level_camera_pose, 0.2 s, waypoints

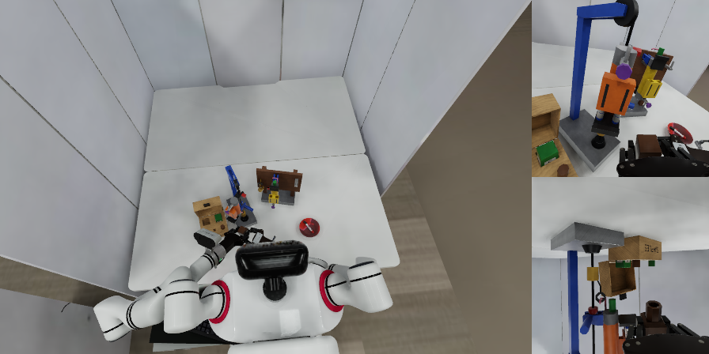R -109 1175 398, -89 0 45, -45 0 -89, 30. L -121 1150 399, 51 51 70, 86 -26 -44, 43. Camera 1326, -2 87 50, 100 2 0
R473794350411500545455500411030 L470788350551551570586474456043

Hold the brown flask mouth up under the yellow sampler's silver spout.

R473794350411500545455500411020 L469788349550551570586474456044
